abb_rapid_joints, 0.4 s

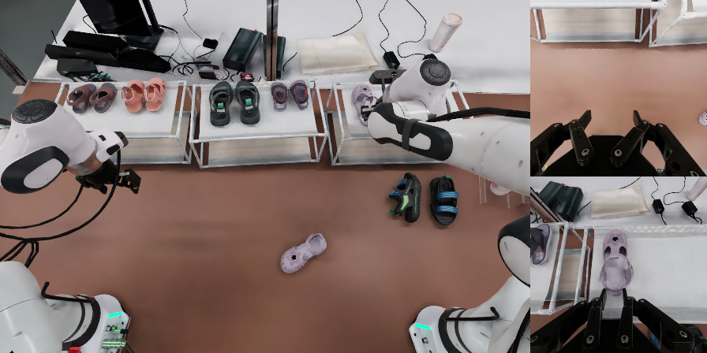R joints 60 16 -44 -119 14 152 4, 646 -338 228, 41 5 -91, 9 -100 -1, 36. L joints -49 -40 32 -155 22 117 -35, 335 438 253, 0 0 -100, 4 -100 0, 83. Camera 6 6 1012, 46 2 -89, 3 -100 0
T_ROB_R: MoveAbsJ [59.9,15.6,-44.4,-119.0,13.5,152.4,4.3], vmax, fine, tool0;
T_ROB_R: g_MoveTo 36.5;
T_ROB_L: MoveAbsJ [-49.4,-40.5,31.9,-154.9,21.5,116.6,-35.3], vmax, fine, tool0;
T_ROB_L: g_MoveTo 83.3;

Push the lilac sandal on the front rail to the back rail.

T_ROB_R: MoveAbsJ [58.8,18.5,-43.7,-116.8,14.5,152.0,4.1], vmax, fine, tool0;
T_ROB_R: g_MoveTo 36.2;
T_ROB_L: g_MoveTo 83.9;
